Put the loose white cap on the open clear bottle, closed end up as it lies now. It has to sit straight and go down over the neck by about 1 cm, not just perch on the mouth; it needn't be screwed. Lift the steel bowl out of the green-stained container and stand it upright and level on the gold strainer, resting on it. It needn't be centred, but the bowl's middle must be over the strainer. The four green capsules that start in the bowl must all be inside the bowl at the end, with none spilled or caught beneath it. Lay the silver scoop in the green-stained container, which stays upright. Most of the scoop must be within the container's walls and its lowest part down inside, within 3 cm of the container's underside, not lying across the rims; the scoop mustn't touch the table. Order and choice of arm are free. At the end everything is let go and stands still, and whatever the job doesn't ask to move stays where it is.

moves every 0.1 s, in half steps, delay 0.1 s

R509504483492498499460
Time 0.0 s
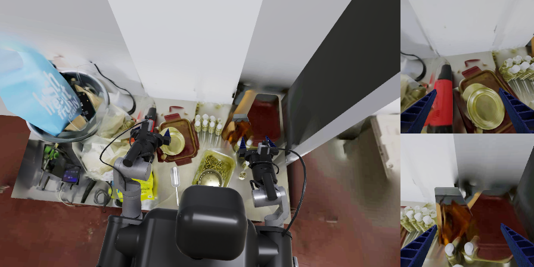C571 R558775339492530595600503507104e572762209 L450773350518557580598500478104e431769244

R520506463486496497460
R538506438478496493460
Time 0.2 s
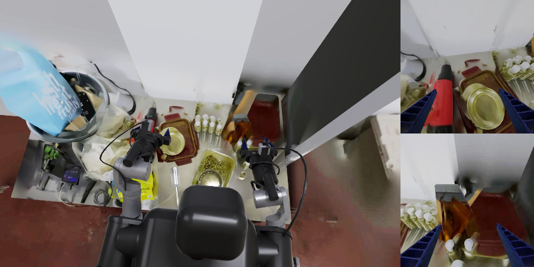C571 R559776337491534594600503508081e574761208 L450773350518557580598500478104e431769244

R545512421470494492465
R554512407466492492477
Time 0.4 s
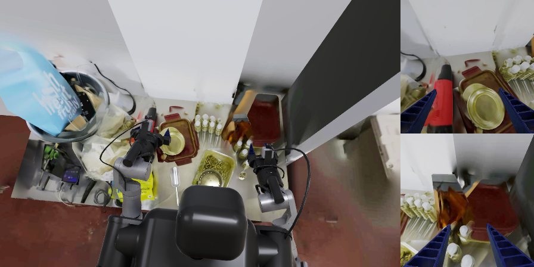C571 R563777330490543590600502510053e581757205 L450773350518557580598500478104e431769244

R558512401464492492490
R561514398463492490500
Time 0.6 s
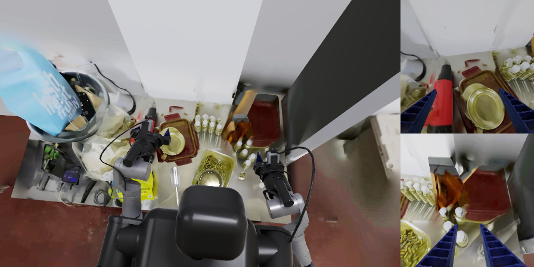C571 R570780317488557581599502513037e592747200 L450773350518557580598500478104e431769244

R561514398463490490500
R551528397461490490500
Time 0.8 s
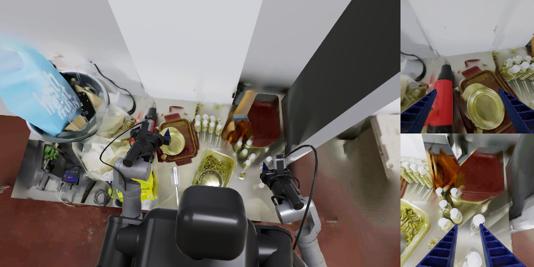C571 R575781307487568572599501517037e598737196 L450773350518557580598500478104e431769244

R540540398459490487500
R513550415463490490500
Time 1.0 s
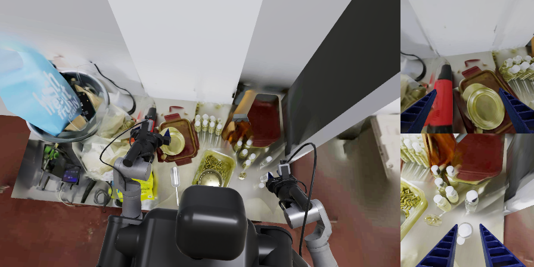C571 R579784299487576564598500519037e602731194 L450773350518557580598500478104e431769244

R496556434468492492500
R487548455476494496500
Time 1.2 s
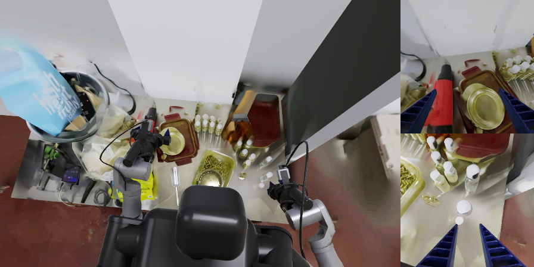C571 R580790291488584553597499523037e604727194 L450773350518557580598500478104e431769244

R490534471484496497500
R497516488494498498500
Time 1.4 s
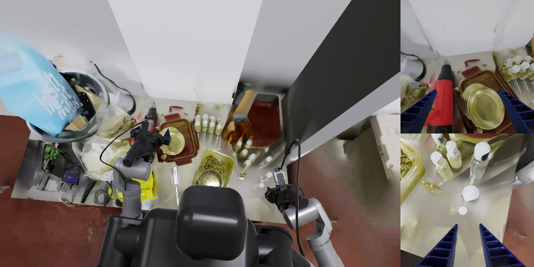C571 R578794287489588546597500524037e605727196 L450773350518557580598500478104e431769244

R498506496
hold
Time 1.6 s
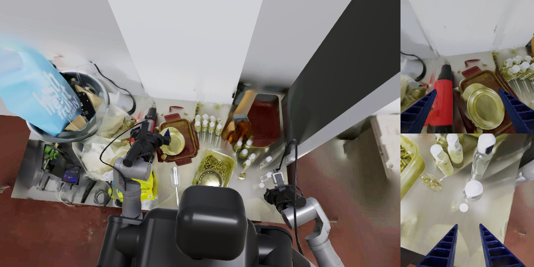C571 R578795286489589544597500525037e606727196 L450773350518557580598500478104e431769244

hold
hold
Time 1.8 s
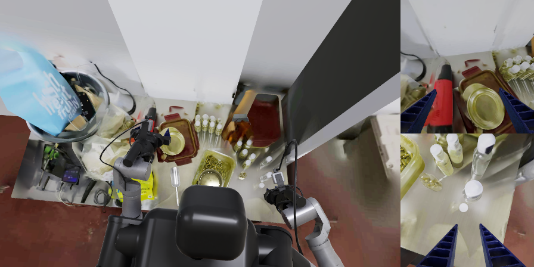C571 R578795286489589545597500525037e606727197 L450773350518557580598500478104e431769244

R507496514492506498500
R514492529486512497500
R510490527492508498500
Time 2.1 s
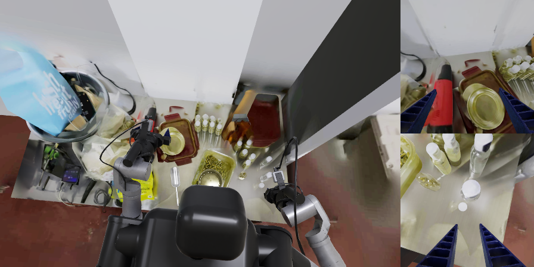C571 R579795287491591541598500522037e607728201 L450773350518557580598500478104e431769244

R503496510
hold
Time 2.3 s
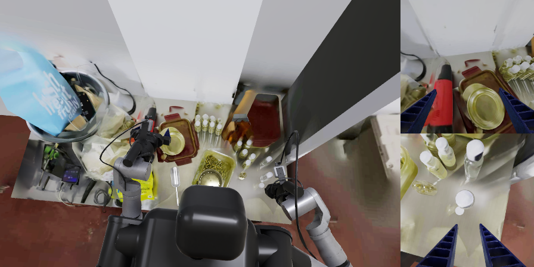C571 R580794289492592540598500519037e609729206 L450773350518557580598500478104e431769244

hold
hold
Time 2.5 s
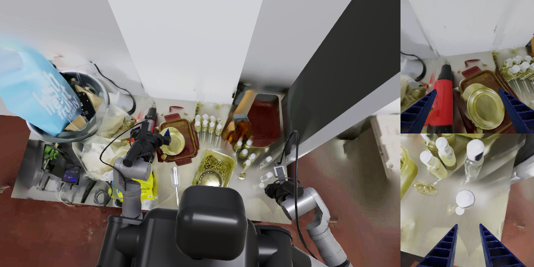C571 R580794289492592539598500519037e609729206 L450773350518557580598500478104e431769244

hold
R496520502
R492538503
R482562503
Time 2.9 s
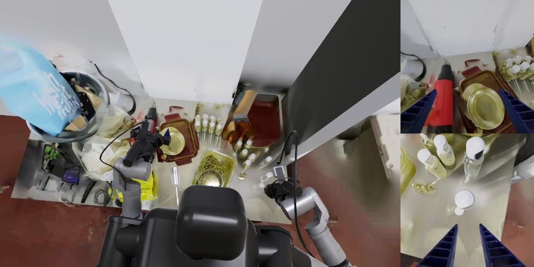C571 R580797290493592539598499519037e609730206 L450773350518557580598500478104e431769244

R478574507
R476576504
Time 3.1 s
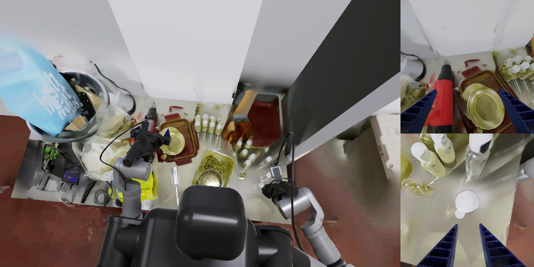C571 R577806290493592539598499519037e606735207 L450773350518557580598500478104e431769244

R480570505
R484554503
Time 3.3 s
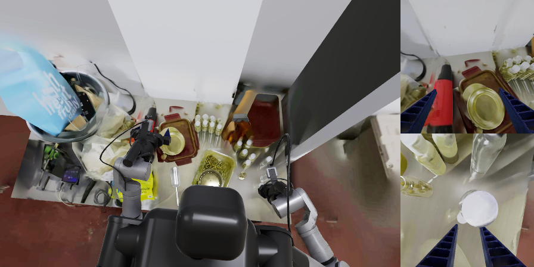C571 R576811291493592539598499519037e604738207 L450773350518557580598500478104e431769244

R488538501
R492526503
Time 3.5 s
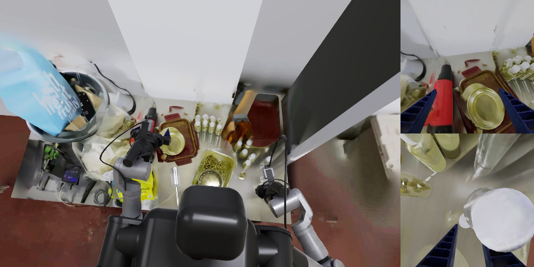C571 R575816291493592539598500519037e602741207 L450773350518557580598500478104e431769244

R492524503
R494514504
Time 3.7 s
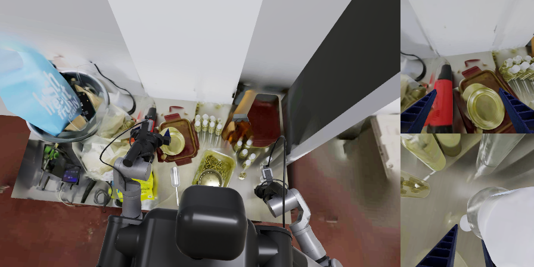C571 R574819291493592539598500519037e601742207 L450773350518557580598500478104e431769244

R498504502
hold
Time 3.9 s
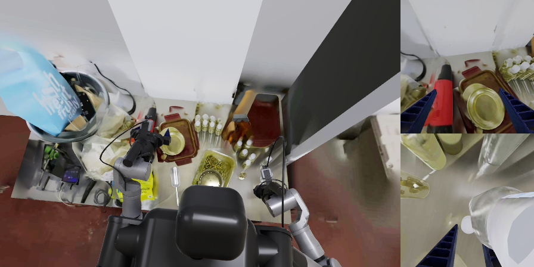C571 R573820291493592539598500519037e600743207 L450773350518557580598500478104e431769244

hold
R500500502502498500463
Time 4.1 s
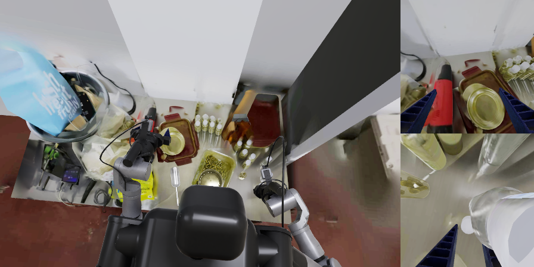C571 R573820291493592539598500519037e600743207 L450773350518557580598500478104e431769244

R500500502502498500463
R500500498500500500477
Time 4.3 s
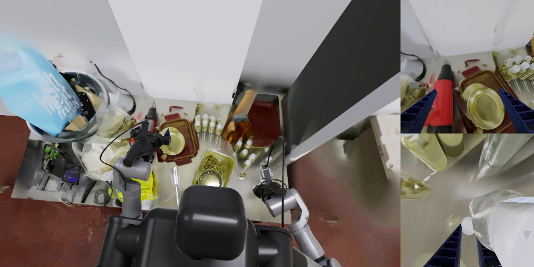C571 R573820292492591540598500520023e600743207 L450773350518557580598500478104e431769244

R502500498500500500477
R502500498500500500477
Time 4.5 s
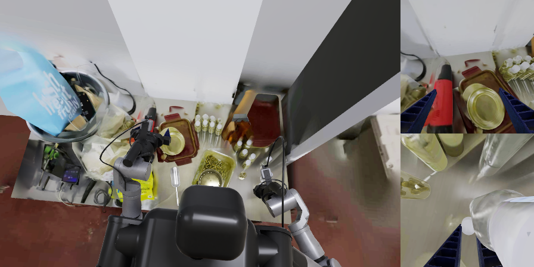C571 R573820292492591540598500520023e600743207 L450773350518557580598500478104e431769244

R506480496
R510460497
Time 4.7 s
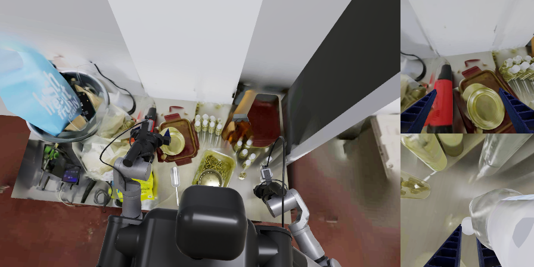C571 R573819291492592539598500520023e601742207 L450773350518557580598500478104e431769244

R518430497502498500490
R522414495502494500490
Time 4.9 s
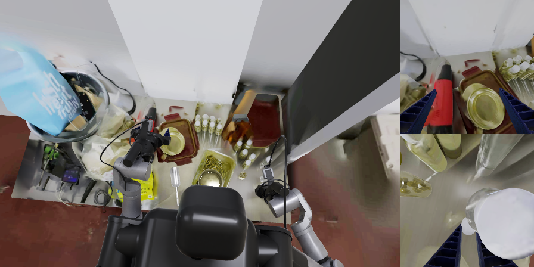C571 R575814291491592539598501520023e603739207 L450773350518557580598500478104e431769244

R522410495506482498490
R516414495508472501490
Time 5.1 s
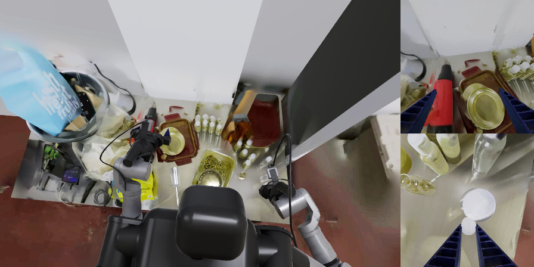C571 R577805290490591540597501524023e607733206 L450773350518557580598500478104e431769244

R490438493508472501490
R470458496508472499490
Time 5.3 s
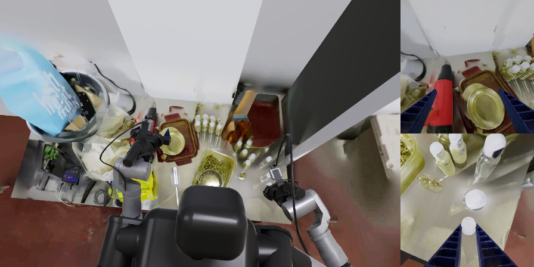C571 R577798289485590541594500534023e610726204 L450773350518557580598500478104e431769244

R432482500508468502490
R415496509510466503490
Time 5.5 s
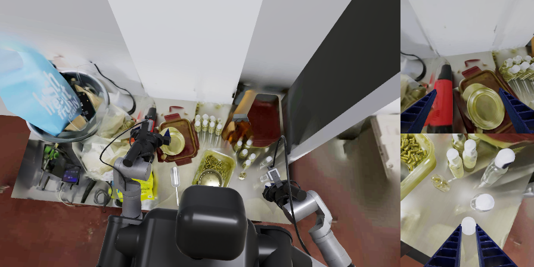C571 R573794289481589541590499543023e611724204 L450773350518557580598500478104e431769244

R410504524508466502490
R417506539508470504490
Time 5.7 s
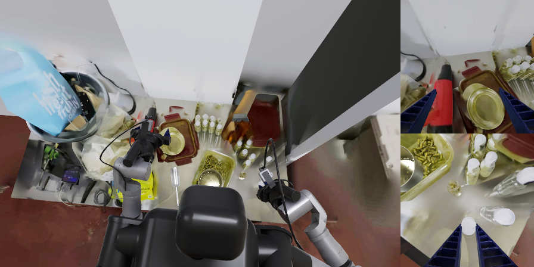C571 R565794290475588541584498554023e611726207 L450773350518557580598500478104e431769244

R441506538506478502490
R460506526504484502490
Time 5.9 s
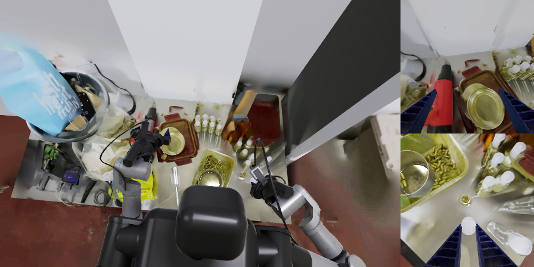C571 R557795294470586541579498562023e611730213 L450773350518557580598500478104e431769244

R481504513502492500490
R494502504
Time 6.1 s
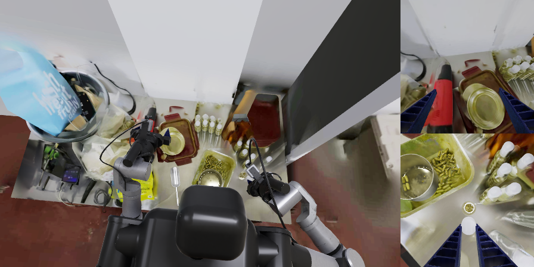C571 R554796296468586540575497566023e611732217 L450773350518557580598500478104e431769244

hold
hold
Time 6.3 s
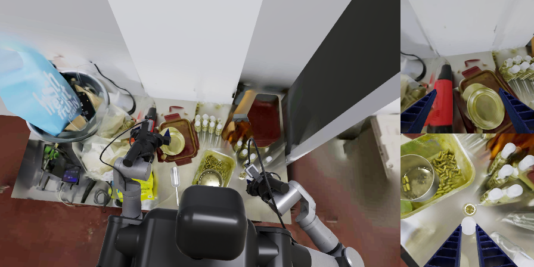C571 R554796297468586540575497566023e611732217 L450773350518557580598500478104e431769244

hold
R496504508515500509490
R491510513529500518490
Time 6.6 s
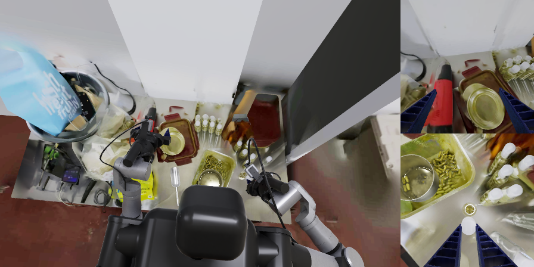C571 R553795297466584542575497566023e610732215 L450773350518557580598500478104e431769244

R496518508529502520490
R495518510531502520490
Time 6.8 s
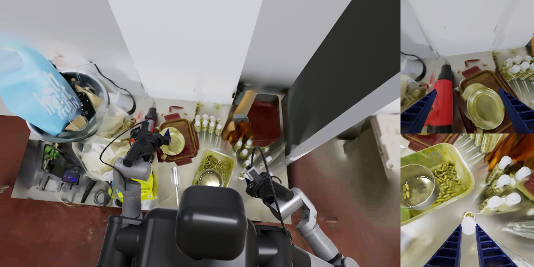C571 R551797299459574554575494566023e607732206 L450773350518557580598500478104e431769244

R498520506517502511490
R500524500
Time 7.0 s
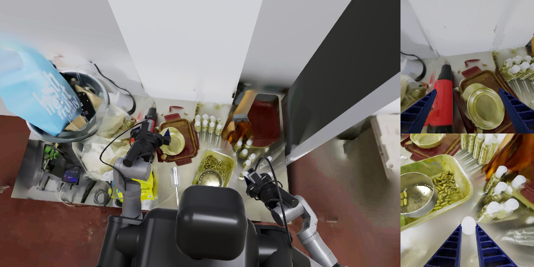C571 R551798300456568559575492565023e606732202 L450773350518557580598500478104e431769244

R496510508
R495506510
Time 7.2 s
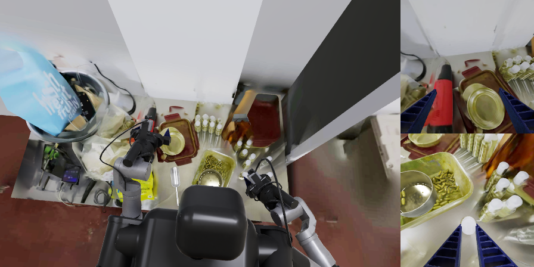C571 R551800301456568559576493565023e605733202 L450773350518557580598500478104e431769244

R495504510487500491490
R495504510473500484490
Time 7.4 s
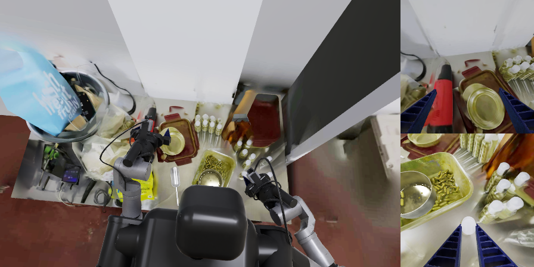C571 R551801301457570558576493565023e605735204 L450773350518557580598500478104e431769244

R493500512469498480490
R494506508469498480490
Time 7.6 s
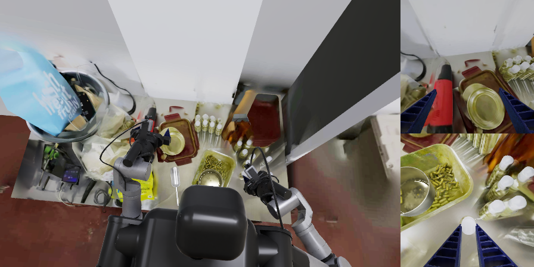C571 R550801302462578550576496565023e605738212 L450773350518557580598500478104e431769244

R496512504469498480490
R498514502467498480490
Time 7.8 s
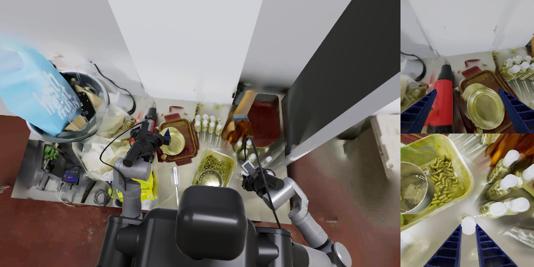C571 R550802303468586540575497566023e606741223 L450773350518557580598500478104e431769244

R498506504481498489490
R496498508
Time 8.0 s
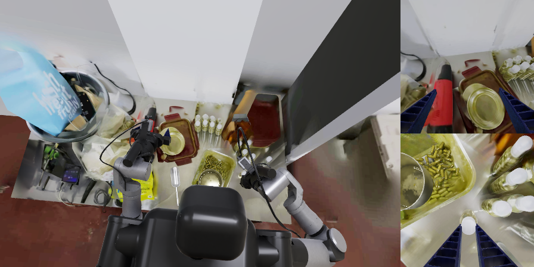C571 R550803303473591531575500566023e605743232 L450773350518557580598500478104e431769244

R500502498
hold
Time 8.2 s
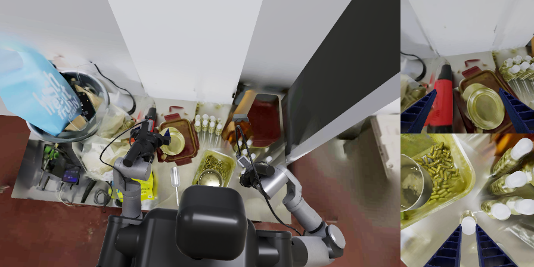C571 R549803303474592530575500566023e604743234 L450773350518557580598500478104e431769244

hold
hold
R500500500500500500524 L515504489496510506460
